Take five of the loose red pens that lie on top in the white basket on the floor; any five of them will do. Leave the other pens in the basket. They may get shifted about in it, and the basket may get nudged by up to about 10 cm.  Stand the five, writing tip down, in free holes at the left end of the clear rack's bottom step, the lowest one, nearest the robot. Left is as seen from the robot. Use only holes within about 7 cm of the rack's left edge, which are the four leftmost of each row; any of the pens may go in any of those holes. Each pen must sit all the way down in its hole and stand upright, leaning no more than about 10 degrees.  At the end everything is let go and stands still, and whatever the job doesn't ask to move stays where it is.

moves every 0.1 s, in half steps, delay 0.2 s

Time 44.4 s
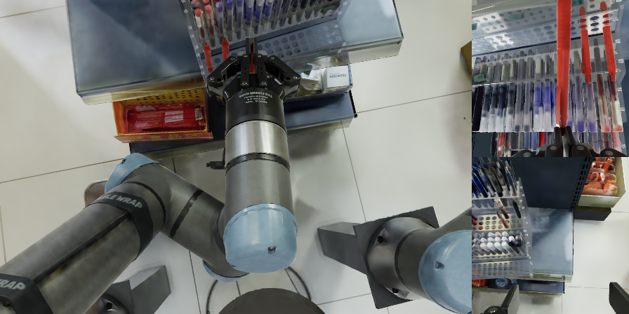C582 R575586327489588546597499526087 L508632313499542591400500499007

hold
hold
L488492510512500500494
L477486519524500501494
L463476521546500503494
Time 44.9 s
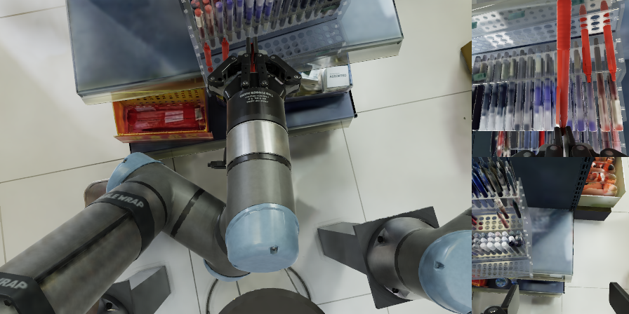C582 R575586327489588546597499526087 L508632313498542591400500498007

L451472517564500503494
L446472510578500503494
L441476504587500502494
L441488502583500502494
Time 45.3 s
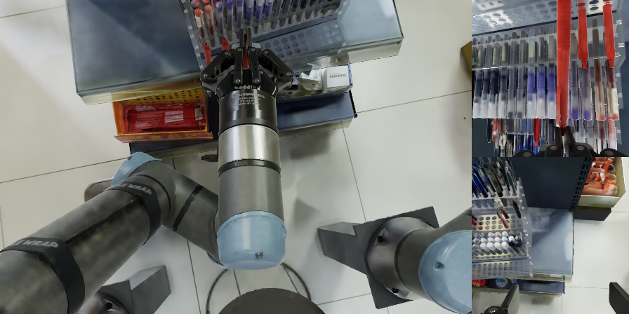C582 R575586327489588546597499526087 L504629317499523597400500498007

L443500504577500501494
L453516505556500502494
L465528507540500502494
L477532507522500501494
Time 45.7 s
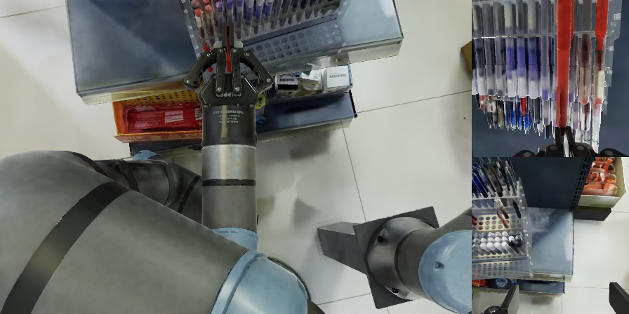C582 R575586327489588546597499526087 L498627318499493600400500499007

L487532504512500502494
L493532503
L496532501
L498536500
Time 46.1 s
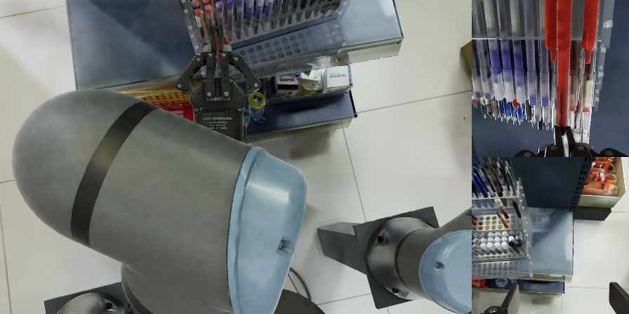C582 R575586327489588546597499526087 L495631318499481598400500499007

L498538500
L500546500
L500554500
L500556500
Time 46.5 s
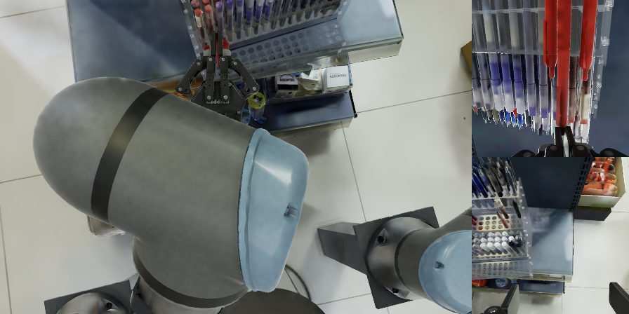C582 R575586327489588546597499526087 L495635318499480598400500499007

L500558500
L498550500
L498544500
L498532500
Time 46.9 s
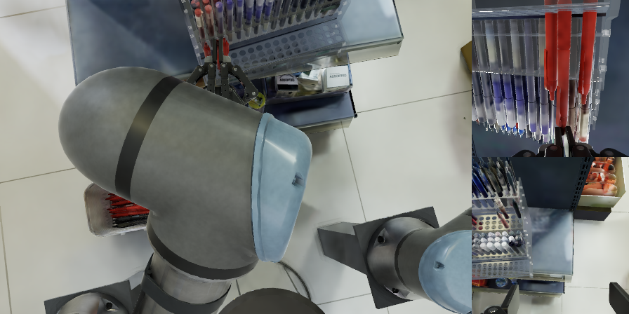C582 R575586327489588546597499526087 L495642319499480598400500499007

L500524500
L500516500
L500508500
L500504500
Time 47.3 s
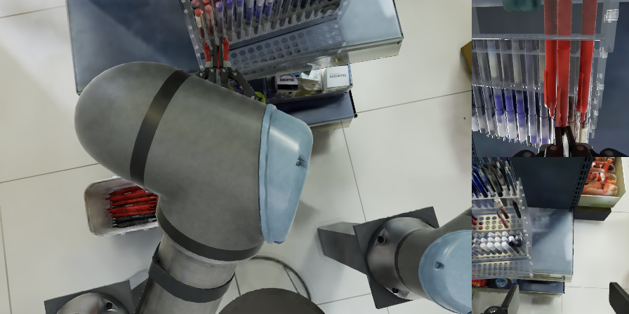C582 R575586327489588546597499526087 L494646319499480598400500499007

hold
hold
hold
L500502500500500500514
L500502500500500500506
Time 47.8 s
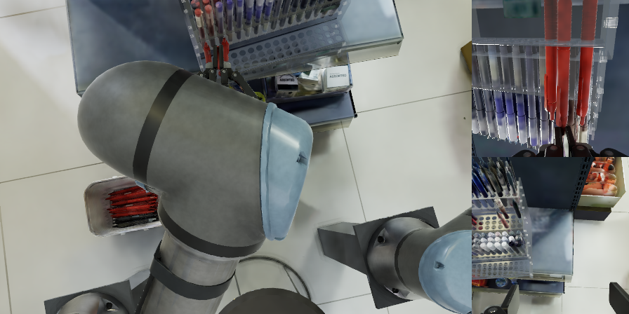C582 R575586327489588546597499526087 L494646319499480598400499499007

L500502498500500500506
L501502496500500500506
L500498472
L500494445
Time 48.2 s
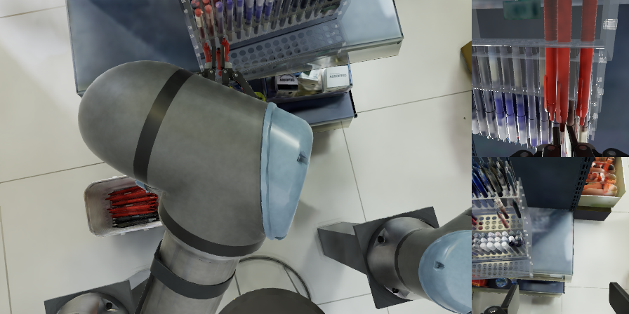C582 R575586327489588546597499526087 L494647318499480598400499499016

L501504409489506508500
L501516383480512515500
L502540389463518531500
L504558404452524541500
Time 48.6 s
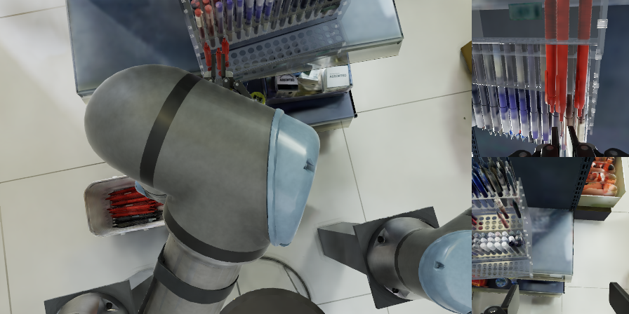C582 R575586327489588546597499526087 L495647311500482598400498500012

L506574430442526550500
L507586452435528555500
L507592467433528559500
L506594475433528559500
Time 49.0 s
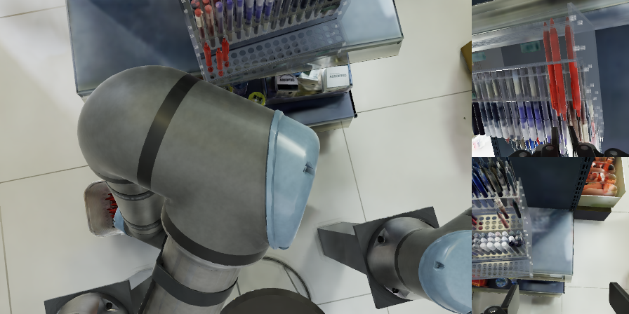C582 R575586327489588546597499526087 L495655301511504599402481512012

L503596476433528561500
L501596478433528561500
L496598475433528561500
L492600475435528561500
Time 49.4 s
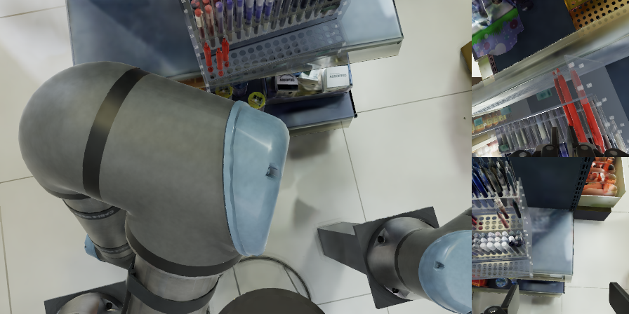C582 R575586327489588546597499526087 L496665299517531594411465528012

L482606471435528559500
L476614468435528559500
L459640460440526552500
L444664453447524545500
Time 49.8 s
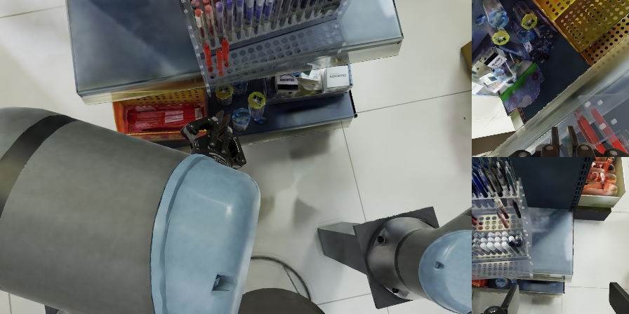C582 R575586327489588546597499526087 L495677296515560579426454549012

L423684446452522536500
L408702438454522528500
L394708434452524525500
L383708428450526523500
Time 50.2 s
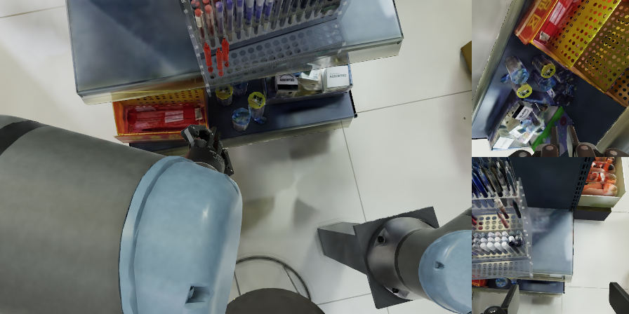C582 R575586327489588546597499526087 L489696291508578562441454566012

L375706425446528524500
L371704425444530524500
L368700424444530524500
L366700422442532524500
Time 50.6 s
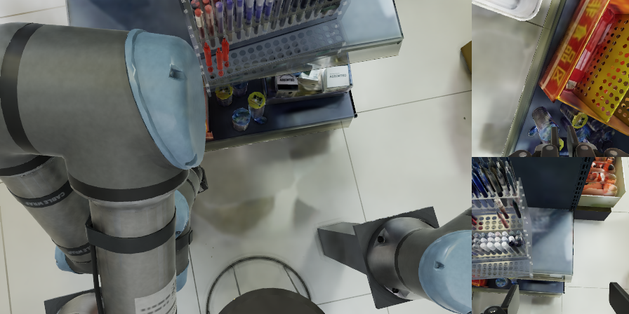C582 R575586327489588546597499526087 L473724283504591541455465582012

L362698421444530524500
L360696419444530522500
L362688421450526521500
L364680422455524518500
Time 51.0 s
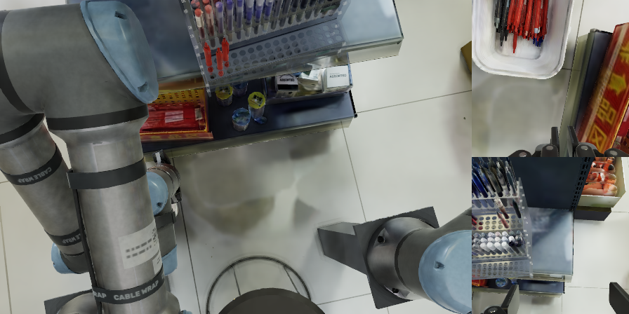C582 R575586327489588546597499526087 L459745275498598521467480592012

L379658430466518513500
L392638438477512509500
L416608451485508506500
L435582462492504503500
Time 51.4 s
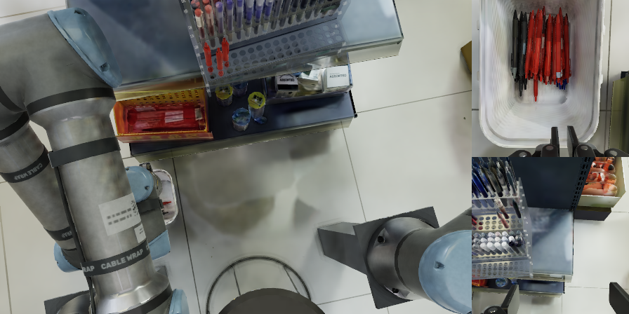C582 R575586327489588546597499526087 L441769265491600501479497598012

L457554476
L474532484
L485518492
L492508497
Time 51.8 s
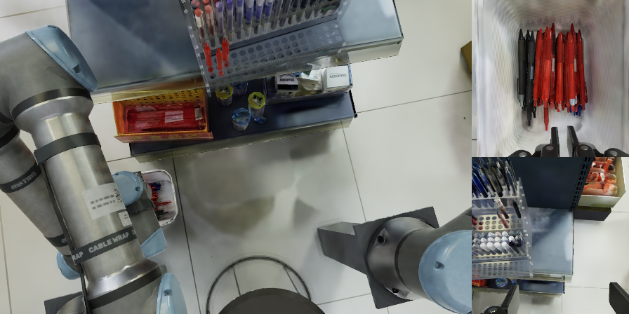C582 R575586327489588546597499526087 L434778261490599498480500598012

L496504499
hold
hold
hold
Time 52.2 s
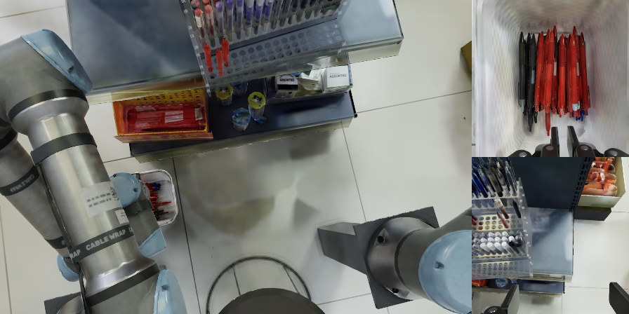C582 R575586327489588546597499526087 L433779261490599498480500598012

hold
L505524493497502495500
L510548485495504491500
L515584480490508484500
L518614474487512478500
L516624476488512482500
L513624480490508484500
L510604485493506491500
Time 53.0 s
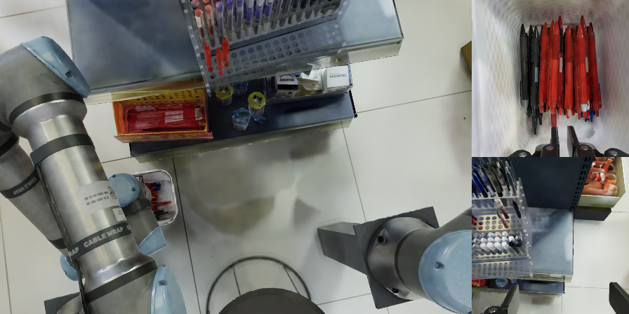C582 R575586327489588546597499526087 L434788259495600495483505599012

L507586491497502495500
L505558495
L502536498
L502520498
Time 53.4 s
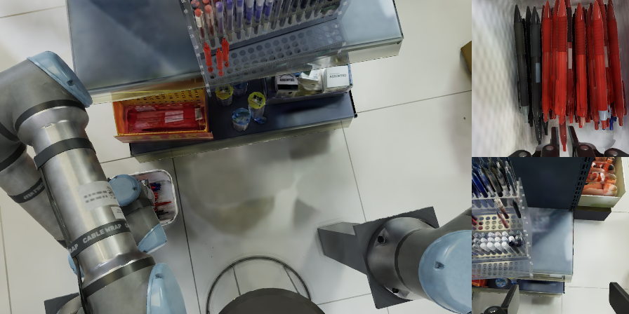C582 R575586327489588546597499526087 L435802257500600491487509599012

L502508500
L502504500
hold
hold
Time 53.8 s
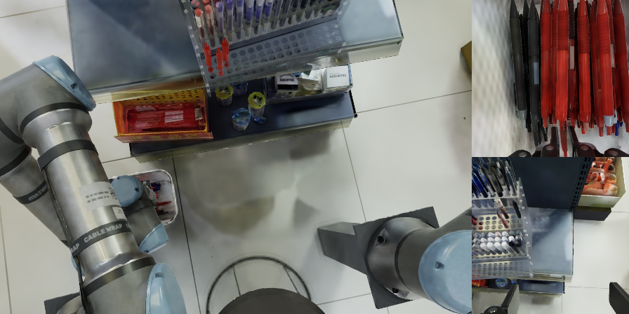C582 R575586327489588546597499526087 L436804256500600491486509599012

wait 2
L500504500
L500508500
L500512500
L500516500
L500516500
L498514500
L498510500
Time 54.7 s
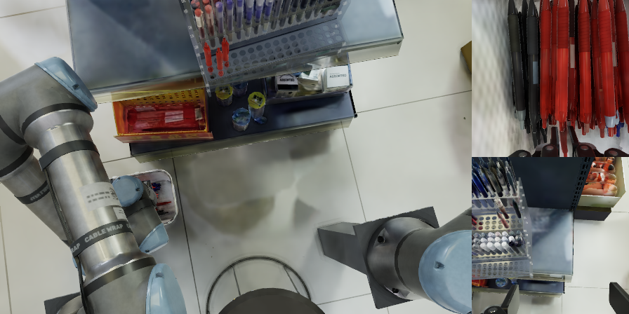C582 R575586327489588546597499526087 L436806257500600491486509599012

L498508500
L498504500500502500488
L500504500500502500488
L500502500500502500488
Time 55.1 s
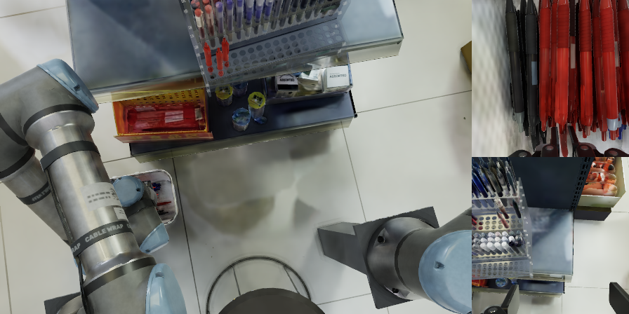C582 R575586327489588546597499526087 L436807256500600491486509599012

hold
L500500500500500500494
L500500500500500500494
L500474500500500500494
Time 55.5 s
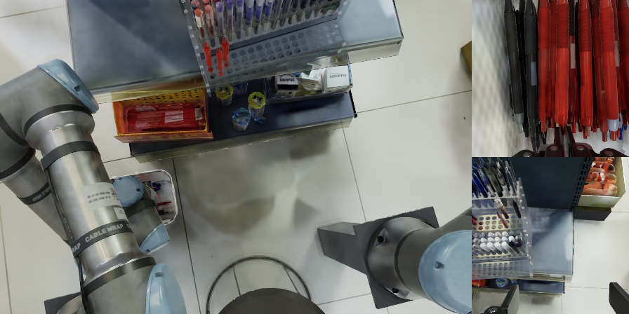C582 R575586327489588546597499526087 L436808256500600491487509599006

L500448500
L503400507505496497494
L506358515509494495494
L506320525513488492494
L505292535518484488494
L514276542518482490494
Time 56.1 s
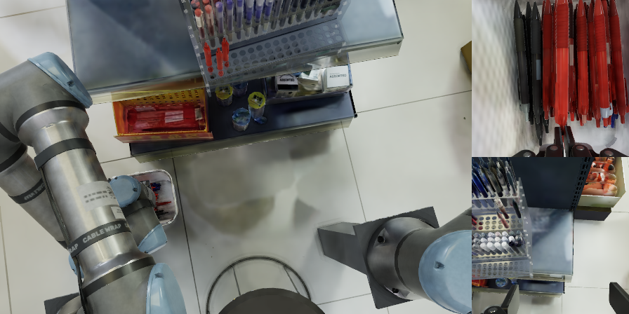C582 R575586327489588546597499526087 L436795257502600493486507599006

L521268550513482492494
L544270557511482494494
L566274560509482493494
L586280563509480493494
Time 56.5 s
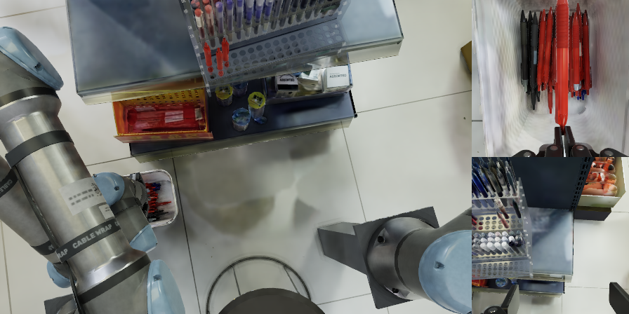C582 R575586327489588546597499526087 L438773262505600499480502598006

L598284563509478493494
L606288562511478494494
L612292561511476494494
L615294559511476494494
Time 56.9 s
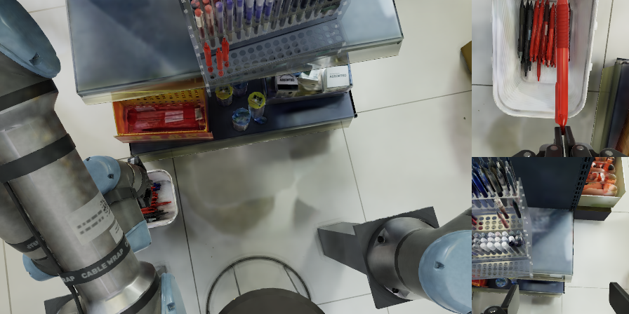C582 R575586327489588546597499526087 L448743271508600504471498596006

L617294559511478494494
L617294557511480496494
L617294557509482495494
L615294559516476490494
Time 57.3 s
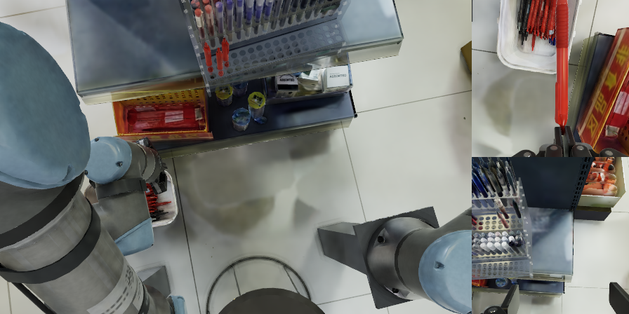C582 R575586327489588546597499526087 L459722278510599509463495593006

L615294557520470487494
L609306554531458478494
L604318551541450472494
L594334546547442466494
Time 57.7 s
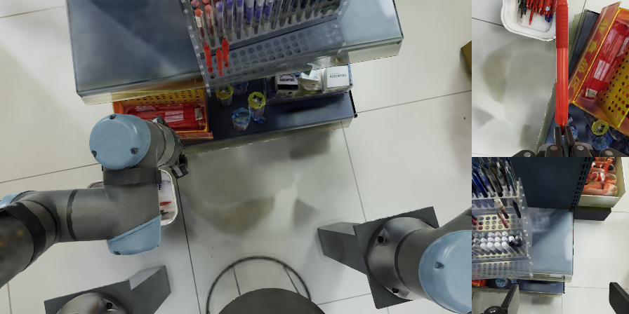C582 R575586327489588546597499526087 L475695286512598517452491587006

L585348543552438463494
L577360538554436461494
L573368537556436460494
L569374538556436460494
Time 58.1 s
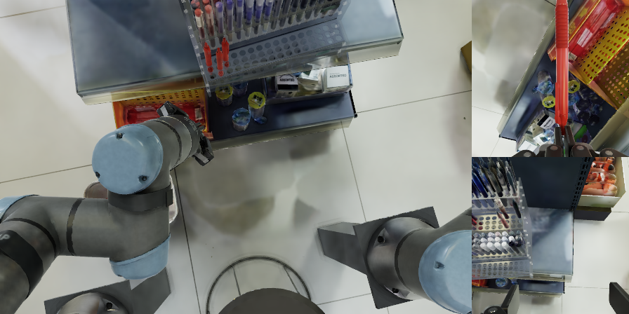C582 R575586327489588546597499526087 L485677292517591537434483573006

L567376540556436460494
L566376544554436459494
L564376546555436457494
L567368556555436457494
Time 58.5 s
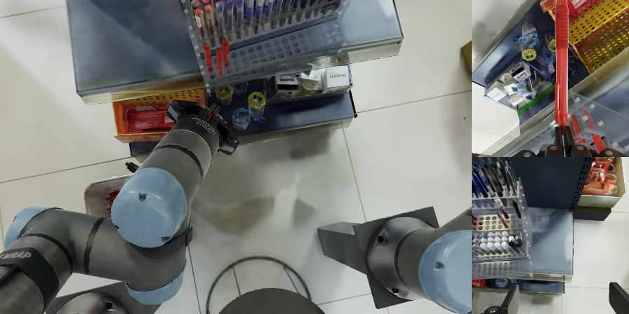C582 R575586327489588546597499526087 L494661298517575564413481545006

L566364562557436458494
L561370567550444463494
L555378569545450466494
L544400559534462475494
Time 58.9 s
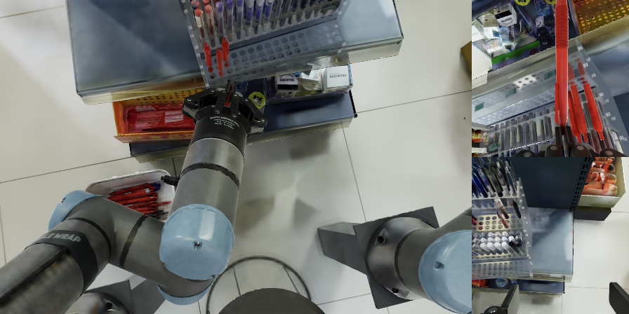C582 R575586327489588546597499526087 L502645305508556582402489517006

L533422549525472481494
L521448533516482488494
L513468522509490493494
L506482511505494495494
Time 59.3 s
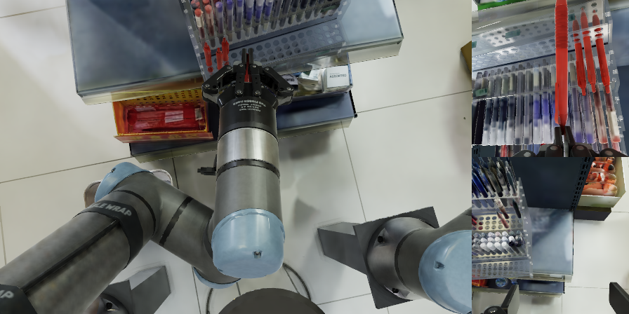C582 R575586327489588546597499526087 L507635311500545589400497502006

L503492507
L500496502
hold
hold
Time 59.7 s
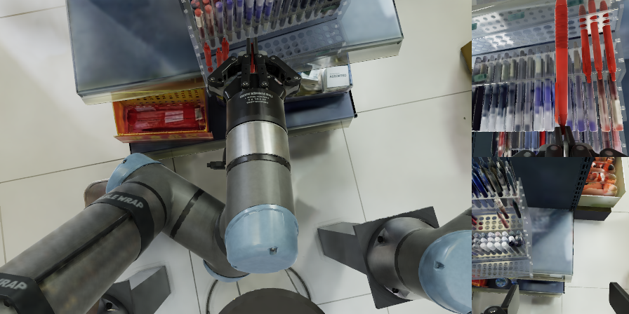C582 R575586327489588546597499526087 L508632313498542591400500498006

hold
L491492507512500502494
L482484514524500501494
L470478514546502503494
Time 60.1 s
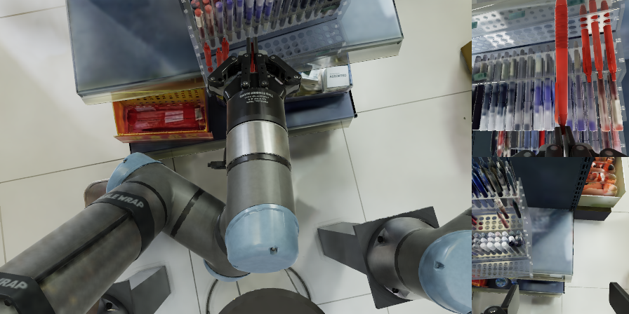C582 R575586327489588546597499526087 L508632313498542591400500498006

L460474510562502503494
L456480510568500504494
L454490508566500504494
L463506507550500503494
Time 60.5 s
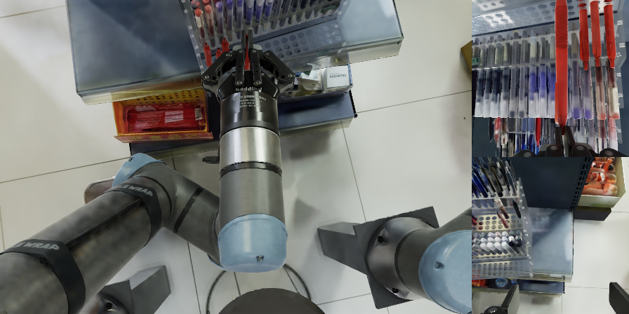C582 R575586327489588546597499526087 L505628316499523597400500499006

L470518510536500503494
L481526507522500503494
L489530504512500502494
L493532503
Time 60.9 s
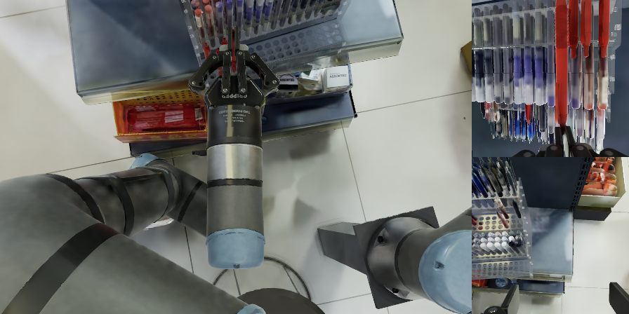C582 R575586327489588546597499526087 L500629317499503600400499499006

L498532502
L498536500
L500540500
L500548500
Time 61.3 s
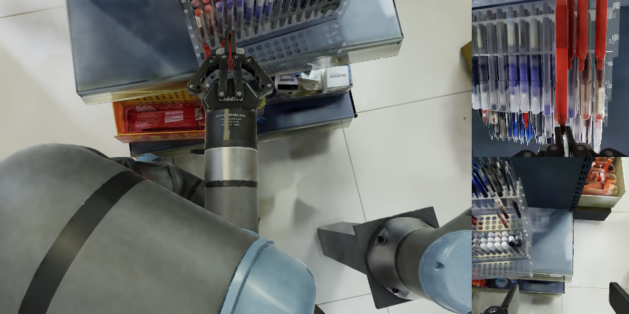C582 R575586327489588546597499526087 L500632317499500600400499499006

L500554500
L500556500
L500558500
L500550500
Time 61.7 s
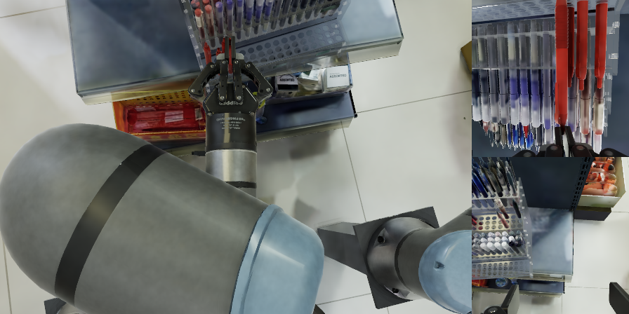C582 R575586327489588546597499526087 L500639317499500600400499499006

L500544500
L500534500
L500526500
L500516500
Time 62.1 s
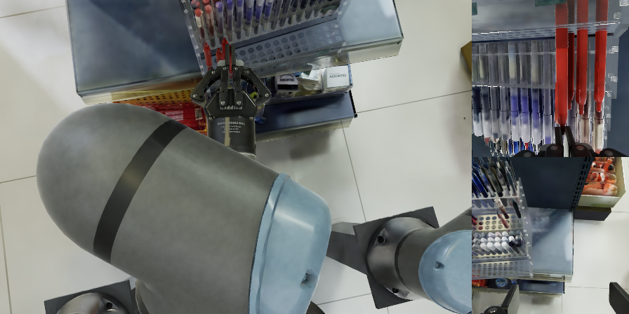C582 R575586327489588546597499526087 L500644317499500600400499499006

L500510500
L500506500
hold
hold
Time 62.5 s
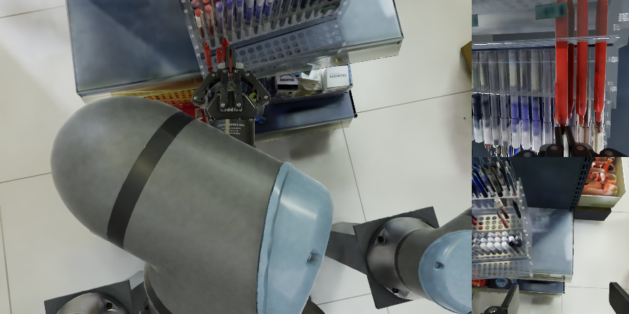C582 R575586327489588546597499526087 L500646317499500600400499499006

hold
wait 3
L500500500500500500514
L500500500500500500506
L500500498500500500506
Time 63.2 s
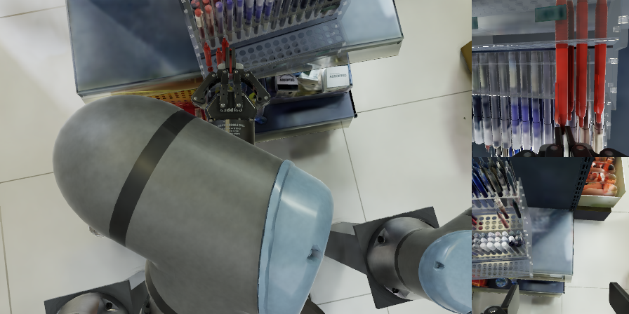C582 R575586327489588546597499526087 L500647317499500600400499499006

L501500496500500500506
L500498472
L500496447
L499506409491504507500
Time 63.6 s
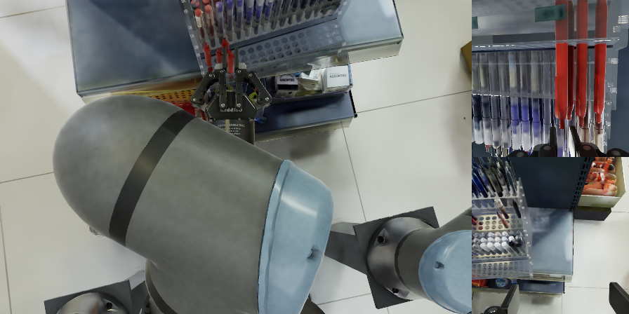C582 R575586327489588546597499526087 L500646317499500600400499499014

L499516379484508514500
L495542382470516528500
L493566396458522538500
L491584424449528547500
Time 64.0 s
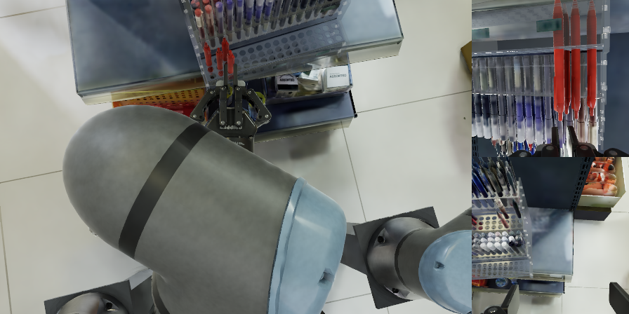C582 R575586327489588546597499526087 L500648308500503600400496500012

L489598448442530552500
L489602464437532556500
L488604474437532558500
L487602478435532557500
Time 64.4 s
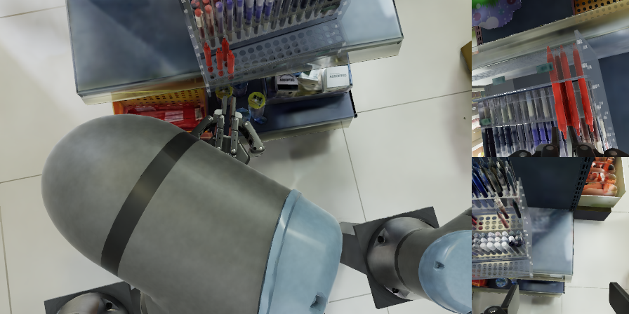C582 R575586327489588546597499526087 L499657298508524597403479513012

L485602478435534557500
L481604477435534555500
L477606476435534555500
L468616471435534555500
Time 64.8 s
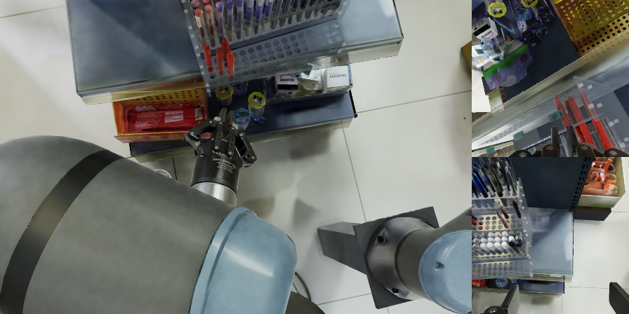C582 R575586327489588546597499526087 L497671296511554584415461536012

L460626468437534556500
L443650461445530547500
L429672457452528536500
L412688449458526528500
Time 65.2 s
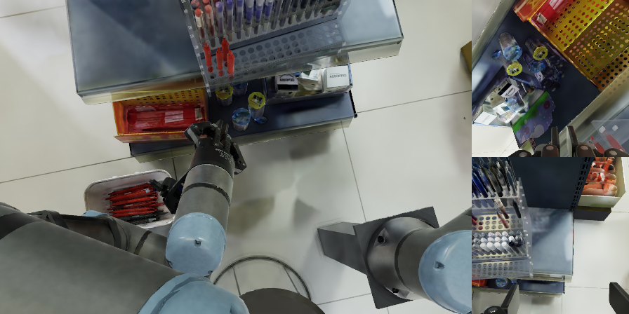C582 R575586327489588546597499526087 L494684293507574567429456555012

L401700443458526522500
L392700438457528520500
L384700435453530519500
L379696430451532519500
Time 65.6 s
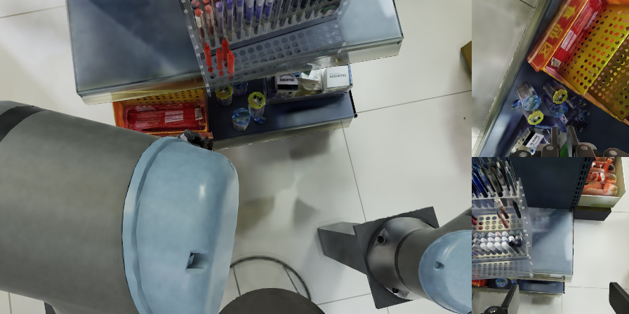C582 R575586327489588546597499526087 L484705288502586552443459571012

L375696427449534519500
L373692429449534519500
L371692427447534519500
L368690424449534519500
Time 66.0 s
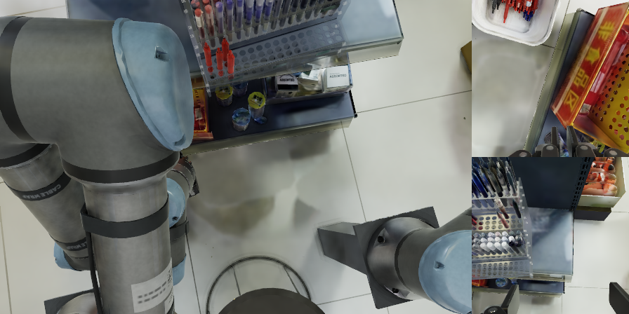C582 R575586327489588546597499526087 L468732279500595531458472586012

L366688424451532519500
L368680424457530516500
L371672427461526515500
L386650435470518510500
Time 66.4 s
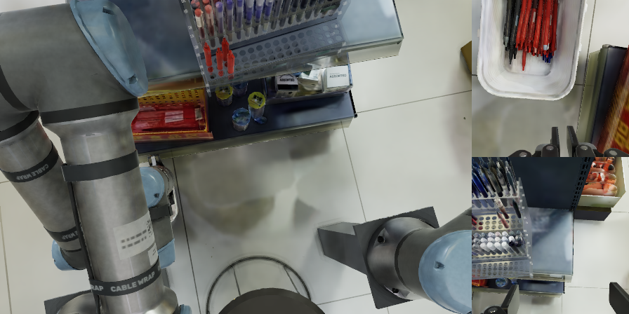C582 R575586327489588546597499526087 L454752272495599513470486594012

L399632441479514507500
L422602452487508504500
L438578465493504503500
L459550476
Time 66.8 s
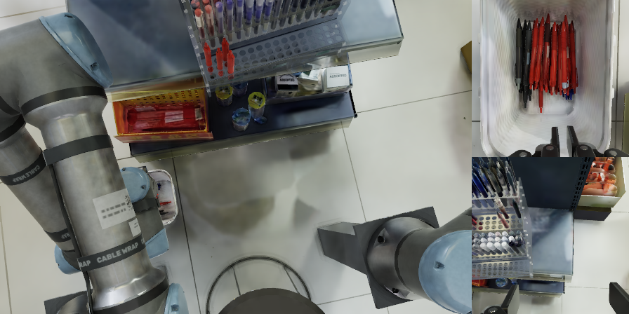C582 R575586327489588546597499526087 L439771264491600500479498598012

L476530486
L487516492
L492508497
L496504497
